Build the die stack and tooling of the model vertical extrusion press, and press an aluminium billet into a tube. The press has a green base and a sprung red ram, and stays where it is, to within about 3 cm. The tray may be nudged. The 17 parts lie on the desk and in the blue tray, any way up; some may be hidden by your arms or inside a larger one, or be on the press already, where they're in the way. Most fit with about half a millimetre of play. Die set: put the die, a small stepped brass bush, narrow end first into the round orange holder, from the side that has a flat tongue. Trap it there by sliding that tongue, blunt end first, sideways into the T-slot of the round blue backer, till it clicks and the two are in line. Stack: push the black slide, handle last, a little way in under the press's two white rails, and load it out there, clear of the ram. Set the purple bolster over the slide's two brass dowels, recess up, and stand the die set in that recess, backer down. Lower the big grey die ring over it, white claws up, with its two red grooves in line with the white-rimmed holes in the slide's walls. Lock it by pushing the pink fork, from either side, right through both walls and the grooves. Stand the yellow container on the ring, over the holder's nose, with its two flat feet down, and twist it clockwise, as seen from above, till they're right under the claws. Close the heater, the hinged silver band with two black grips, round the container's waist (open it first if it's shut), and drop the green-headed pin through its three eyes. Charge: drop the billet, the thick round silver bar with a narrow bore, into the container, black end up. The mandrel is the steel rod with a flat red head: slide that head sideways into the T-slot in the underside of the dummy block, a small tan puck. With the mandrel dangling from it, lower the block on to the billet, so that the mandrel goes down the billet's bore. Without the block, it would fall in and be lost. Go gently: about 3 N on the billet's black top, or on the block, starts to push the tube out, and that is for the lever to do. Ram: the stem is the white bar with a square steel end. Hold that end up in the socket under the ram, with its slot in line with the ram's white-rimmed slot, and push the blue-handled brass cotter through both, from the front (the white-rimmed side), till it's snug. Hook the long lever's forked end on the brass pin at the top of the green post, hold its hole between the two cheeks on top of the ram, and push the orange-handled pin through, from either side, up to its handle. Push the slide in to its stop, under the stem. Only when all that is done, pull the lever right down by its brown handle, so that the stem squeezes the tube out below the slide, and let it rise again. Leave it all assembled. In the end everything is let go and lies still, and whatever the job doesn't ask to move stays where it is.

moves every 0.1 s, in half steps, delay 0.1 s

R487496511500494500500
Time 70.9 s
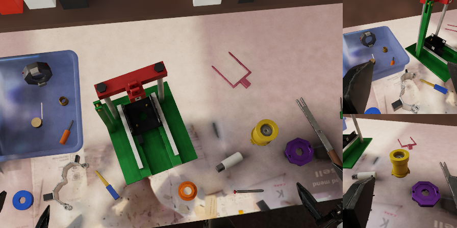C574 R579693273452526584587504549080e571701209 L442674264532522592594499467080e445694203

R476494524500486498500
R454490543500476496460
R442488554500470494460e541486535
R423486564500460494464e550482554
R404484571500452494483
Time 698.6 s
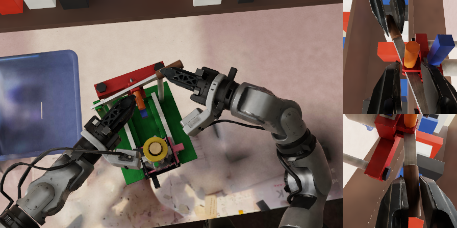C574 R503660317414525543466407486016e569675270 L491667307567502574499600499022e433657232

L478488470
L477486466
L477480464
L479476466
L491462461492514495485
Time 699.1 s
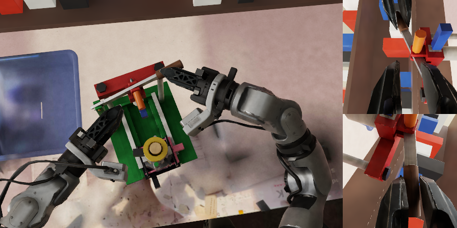C574 R503660317414525543466407486016e569675270 L485663301566502575498600499022e433654224

L504450456489526493485
L518438453483540489493
L526432452477548488500
L536430447479560488500
L539432443483566491500
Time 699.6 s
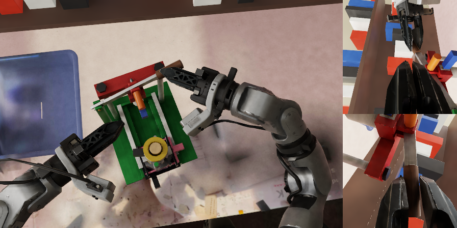C574 R503660317414525543466407486016e569675270 L491651290586506551501599486003e434652223

L535452445494568498500
L526468448506566502500
L520494453521562510500
L516508455531558513500
L511524459543550519500e517534566
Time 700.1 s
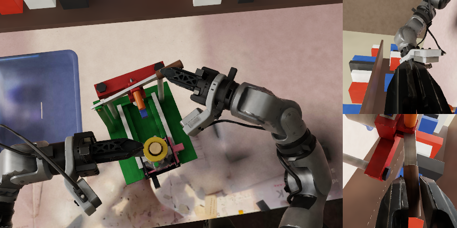C574 R503660317414525543466407486016e569675270 L499647277599510503490599493003e435657238

L509534459551542520500e520534556
L505542462560532523500
L505552464566524527500
L505566468566514531500
L504572470566506533500
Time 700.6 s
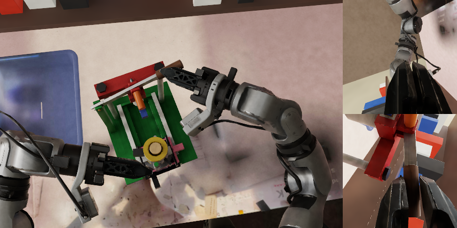C574 R503660317414525543466407486016e569675270 L500658269594531487475590536003e437665246

L504580470567498535500
L504582472567492535500e492560471
L506598480565482537500e495576463
L503608484563476539500
L501626492559468543500
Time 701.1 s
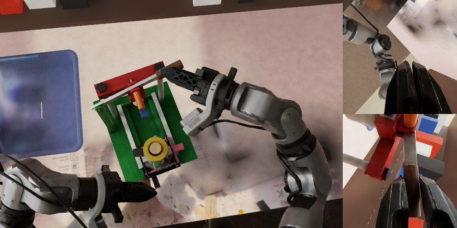C574 R503660317414525543466407486016e569675270 L501681263582556511452557566003e437679239

L500634498553466544500
L500628504545466540500
L497620508537468537500
L493600511528476532500
L493584511522482528500
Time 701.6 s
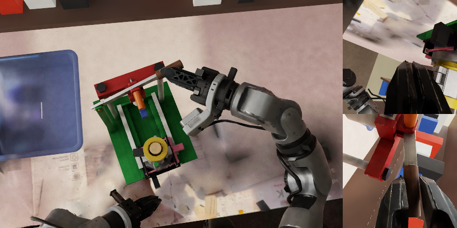C574 R503660317414525543466407486016e569675270 L501707264559565548425522562003e445699227

L495556516512492521500
L496536520505500512500
L499520512499504508500
L502514502
L502510494
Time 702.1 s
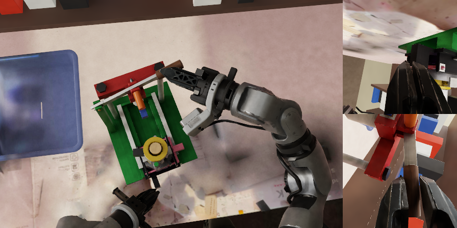C574 R503660317414525543466407486016e569675270 L499713268551566555421511560003e452706224

L503508492
L503508492
L505508492
L505508492
L505508492
L505508492
L505508492
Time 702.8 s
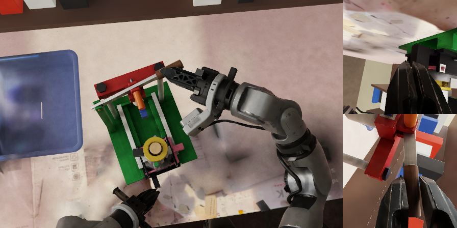C574 R503660317414525543466407486016e569675270 L499714268551567554421511560003e452706224

L505506492
L502504494
L502502496
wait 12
L500500504
L497500508
L495498512
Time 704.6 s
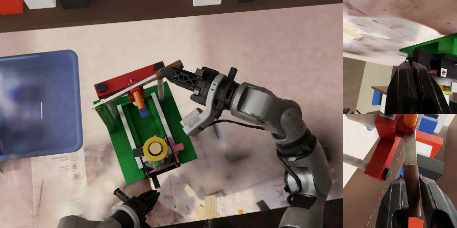C574 R503660317413525543466407486016e569675270 L500714268552567553422512561003e452706224

L493498515
L491500517
L490500519
L486500523
L484498527504496502500
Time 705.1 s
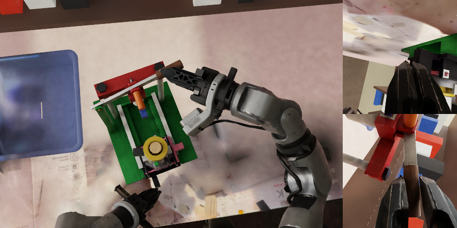C574 R503660317413525543466407486016e569675270 L500715269554567550424514563003e452705225

L484498529504494504500
L481498531504492504500
L483496531504494502500
L483498533504494502500
L481498535504494504500
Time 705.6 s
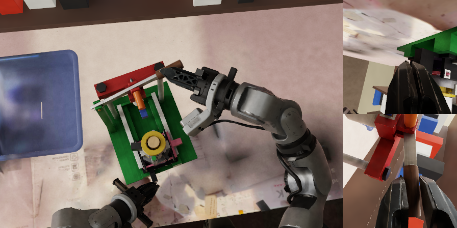C574 R503660317413525543466407486016e569675270 L499714273555567550424515564002e450704228

L479498534504492504500
L479498534504494504500
L479498534504494504500e485486509
L477498538504492504500e483484511
L479498540504492504500
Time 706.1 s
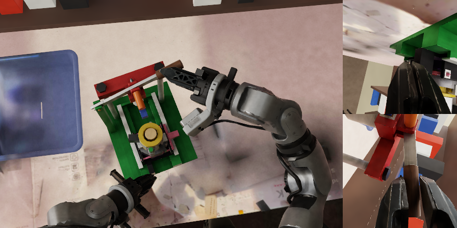C574 R503660317413525543466407486016e569675270 L497715277554568549424514564002e449703230

L481496541506492502500
L479496540506494502500
L479496536504494502500e473474506
L477494538506492504500e466466503
L483494531506492502500
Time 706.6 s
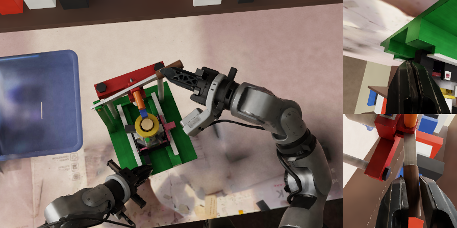C574 R503660317413525543466407486016e569675270 L494716282553569549423514563002e447700232

L492490529506494498500
L489488531506496500505
L487488531508494503500e476470504
L486488529508494501500e472466500
L488488527508496501500
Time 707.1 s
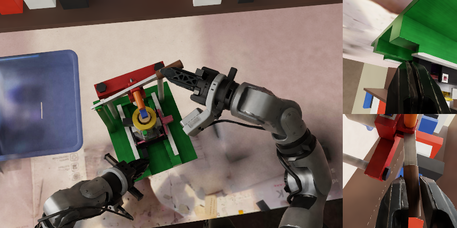C574 R503660317413525543466407486016e569675270 L493716286552570550423513562002e443696233

L494488526506496496500
L490488527508496501500
L488486529508494501500e488480505
L486484529510494503500e485476507
L488484525508494501500
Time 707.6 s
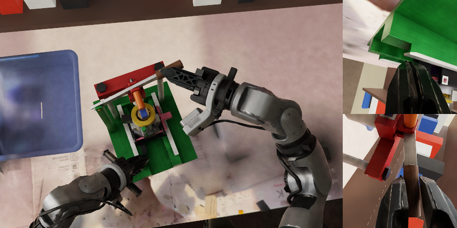C574 R503660317413525543466407486016e569675270 L492716288552570549423514562002e441693233

L494484522508496499500
L492484523508496501500
L490484525510496501500
L488484527510496501500e490480505
L486484529510494501500e488478505
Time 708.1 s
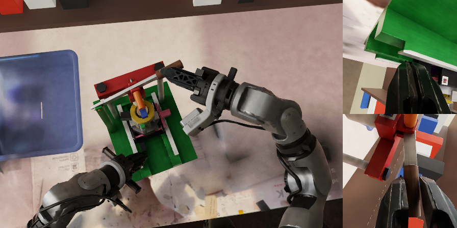C574 R503660317413525543466407486016e569675270 L493716288553569548423516562002e440691234

L488484527510494503500
L492482525510496501500
L488482525508496501500
L488482527508496501500
L488482529510494501500
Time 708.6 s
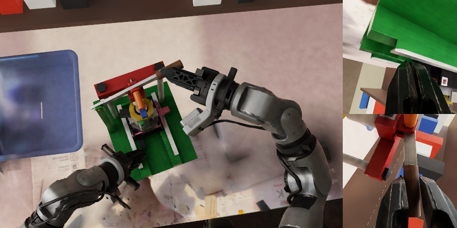C574 R503660317413525543466407486016e569675270 L492716290554569548423516562002e439689234

L488482525510494503500e492482503
L490482521510496503500e492482501
L490482519510496501500
L495482518510496499500
L493482517510496501500
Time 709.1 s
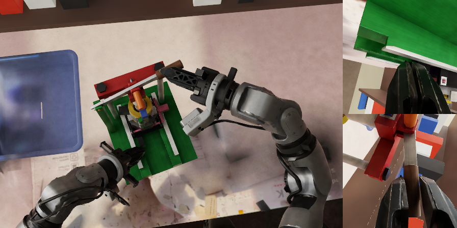C574 R503660317413525543466407486016e569675270 L491717291553569549423515562002e438687235

L493482517510496501500
L493482517510496501500
L493482517510496501500
L493482517510496501500
L493482517510496501500
L493484515508496501500
L493486511506498500500
L495490508
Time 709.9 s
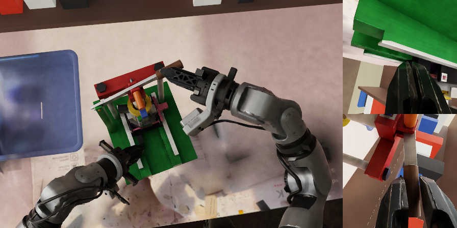C574 R503660317413525543466407486016e569675270 L491715293552568551422514561002e438687235

L498494506
L498494506
L498494506
L496496506
L498496506
L498496506
L498496506
L498496506
L498496506
L496496506
L498496504
L498496504
L498496504
L498496504
L498496504
L498496504
L498496504
L498496504
L496496506
L496496506
L498496506
L498496506
L498496506
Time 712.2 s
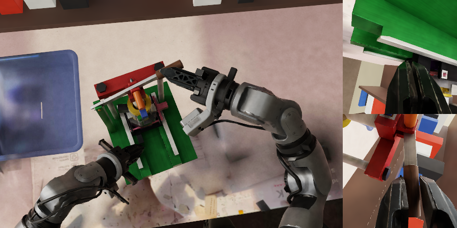C574 R503660317413525543466407486016e569675270 L491715293553568551423514562002e438687235

L498496506
L498496506
L498496506
L498496506
L498496506
L498496506
L498498506
L498496506
L498498506
L498498504
L498496504
L498496506
L498498506
L498498504
L498498504
L500496500
L500496496
L505494484
L510492475
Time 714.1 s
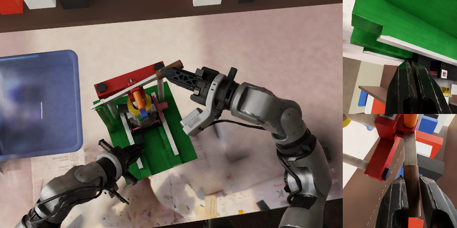C574 R503660317413525543466407486016e569675270 L490714293551568552422512561002e438687234

L515492459
L523496444
L525496438494506500500
L527488440494506498500e487482481
L520488449489500489500e488482477
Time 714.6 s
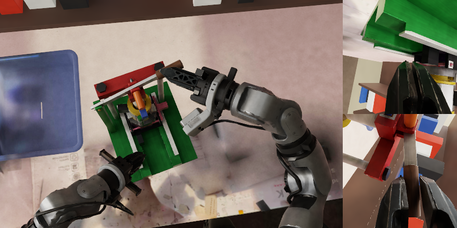C574 R503660317413525543466407486016e569675270 L492710287549566557420509559002e436686230

L514490455481494480500
L507490468476486468500
L500490478475480462500
L493490485471474456540
L489488493468468451540
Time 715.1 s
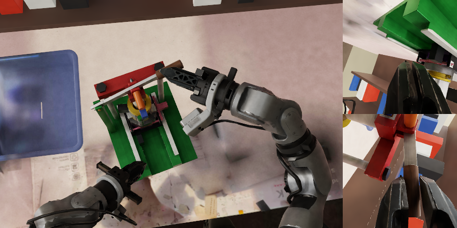C574 R503660317413525543466407486016e569675270 L492707283554562557416532544016e435684224

L488486495464468447540
L488486497464466447524
L486484497460466447512
L486482497458466448500
L486480499456468450500
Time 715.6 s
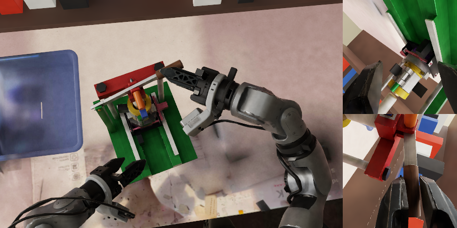C574 R503660317413525543466407486016e569675270 L487703285558556560427567508059e435684218

L484480499454470452500
L484480499452470452500
L482478499450470452500
L482476501450472452500
L480474500450472452500
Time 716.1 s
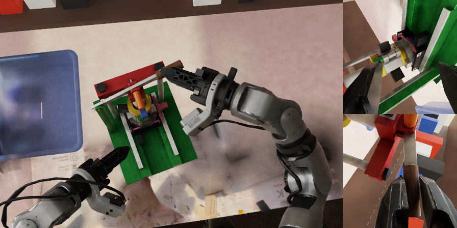C574 R503660317413525543466407486016e569675270 L481698287559557557454582467059e434681217

L480474500448474452500
L480472500448474452500
L478470502448478450500
L478468504450478448500
L478464504450482446500
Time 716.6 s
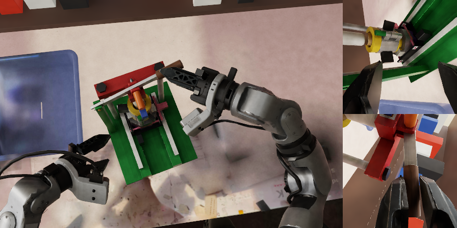C574 R503660317413525543466407486016e569675270 L475692289566556549490572431059e432676219

L476466504450482446500
L474464504452484444500
L474468504452484442500
L472464504457484440500
L470464502459484441500
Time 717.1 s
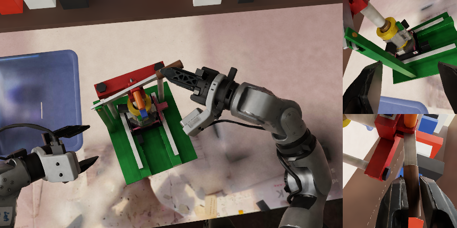C574 R503660317413525543466407486016e569675270 L469683291580544542524541412059e432673222

L468464501464484443500
L470464502470484445500
L476468502476486454500
L480470502481488460500
L484476503488490471500
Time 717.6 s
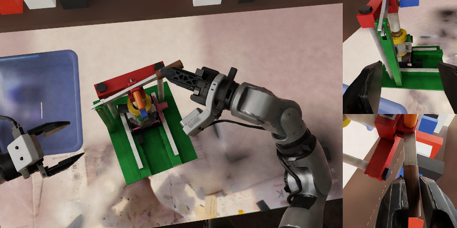C574 R503660317413525543466407486016e569675270 L462677291587523544543507410059e432672223

L488480501494492479500
L494486502499496490500
L498492502500498494500
L500496502
hold
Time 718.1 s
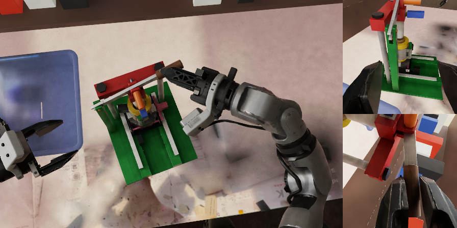C574 R503660317413525543466407486016e569675270 L461674292587518546546501411059e432672223

hold
hold
hold
R498502500500500502490
R500506500498500506490
R500510500497500508490
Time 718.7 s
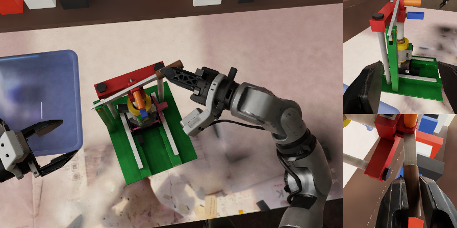C574 R504661317413525543467407487016e569676270 L461674292587517546546501411059e432672223

R500514500495500510490
R500516500495500512490
R500520500495498516490
R500522500495498518490
R500524500494500520490
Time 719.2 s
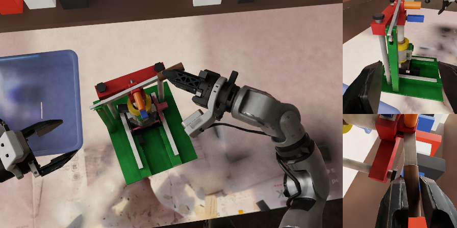C574 R504664317411518542476404490016e570680268 L461674292587517546547501411059e432672223

R500528500492500521490
R500528500492500523490
R498530500492498523490
R498532500490498525490
R498532498490498525490
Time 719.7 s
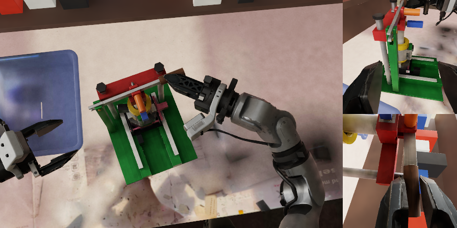C574 R505671317409505542492400496016e569686264 L461674292587517546547501411059e432672223

R498532498490500525490
R496528498492500523490
R496520498495500518490
R496520498495498516490
R496520498495498516490
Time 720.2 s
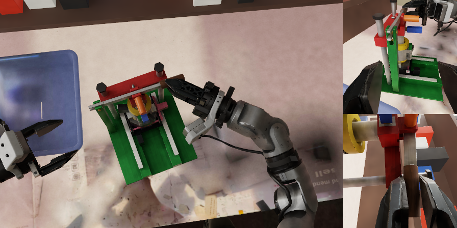C574 R505677317409494542507400502016e568691261 L461674292587517546547501411059e432672223

R496522498493498517490
R496520496493500515490
R496518496493500515490
R496516496495500514490
R496516498495498512490
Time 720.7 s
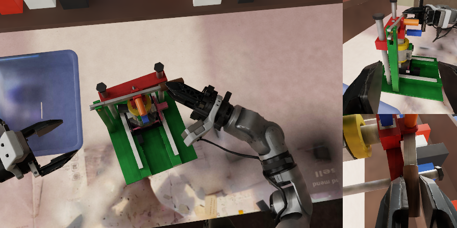C574 R505681317410486542518402506016e566694260 L461674292587517546547501412059e432672223

R496514498495498512490
R496514498495498512490
R496512496497500510490
R496514496497500510490
R496512496497500508490
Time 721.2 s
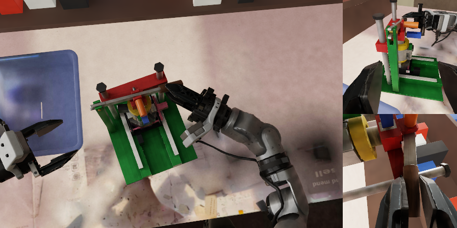C574 R504683317411482542523403508016e565695260 L461674292587517546547501412059e432672223

R496512496495498510490
R496512496495498510490
R494514496495500510490
R496512496495500508490
R496512496495500508490
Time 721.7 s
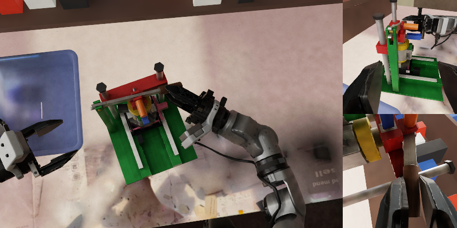C574 R504685317412478543529405510016e563696259 L461674292587517546547501412059e432672223

R494512496495498510490
R496510498497498508490
R496508496498498506490
R496506496
R496506496
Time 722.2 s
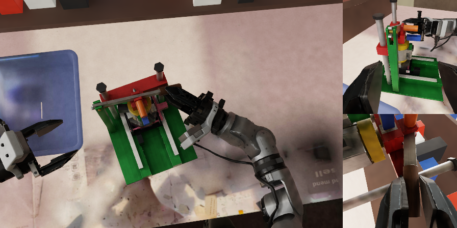C574 R504687317413475543532406511016e562696259 L461674292587517546547501412059e432672223

R496506496
R496504496
R496504496
R496504496
R496504496
R496504496
R496504496
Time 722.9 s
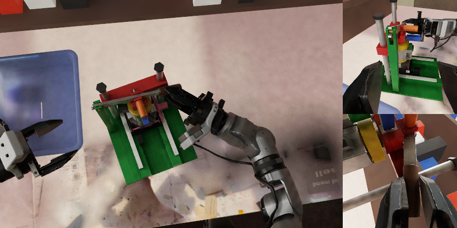C574 R504687317413475543533406511016e562696259 L461674292587517546547501412059e432672223

R496502498
R496502498
R496502498
R496502498
R496502498
R498502498
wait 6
R500496498502500496490
R500490496505500490490
R500482496507500487490
R500478498509500485490
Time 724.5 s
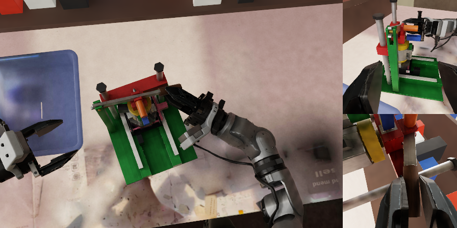C574 R504686317413477543530405510016e563696259 L461674292587517546547501412059e432672223

R500476498509500483490
R500472498510498481490
R500466498512498477490
R502464498512498473490
R500474498510500481490
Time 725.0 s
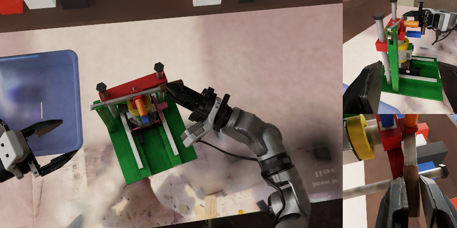C574 R505680317410487542517402505016e566694260 L461674292587517546547501412059e432672223

R500474498510500481490
R500470498510500479490
R500472498510498479490
R500470498510500479490
R500468498510500477490
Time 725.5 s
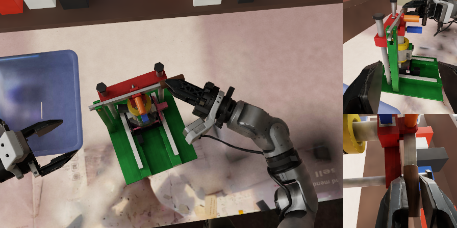C574 R505676317409496542505400501016e568690262 L461674292587517546547501412059e432672223

R500472498510500479490
R498470498510500479490
R498468498512500477490
R498472498510500479490
R498472498510500481490
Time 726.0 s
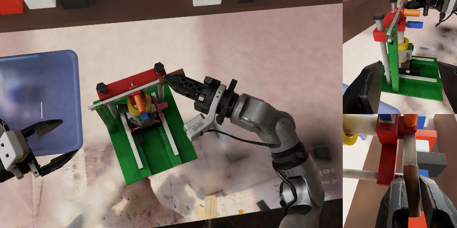C574 R504669317410509542487401494016e570685265 L461674292587517546547501412059e432672223

R498470498510500479490
R498476498509500483490
R498478498507500485490
R498476498507500485490
R498474496510500481490
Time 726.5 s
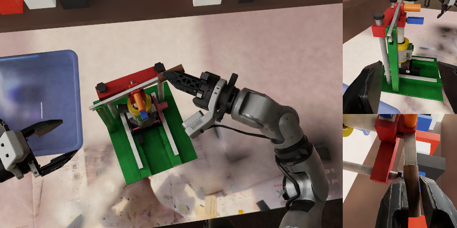C574 R504664317411518543475404489016e570680268 L461674292587517546547501412059e432672223

R498476496507500485490
R498484498505498488490
R498488498505498492490
R500492498
R500494498
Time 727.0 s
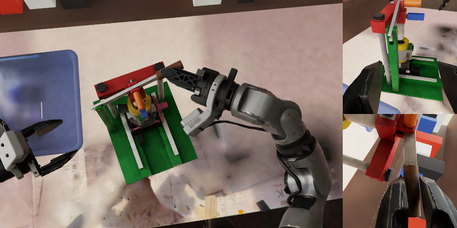C574 R504661317413524543468406487016e569676270 L461674292587517546547501412059e432672223

R500494498
R500494498
R500494498
R500494498
R500494498
R500494498
R500494498
R500494498
R500494498
R500494498
R500494498
R500494498
R500494498
R500494498
R500494498
R500494498
R500496498502500498490
R500498498500500500490
R500498498500500500514
R500498498500500500514
R500498498502500500512
R506490506
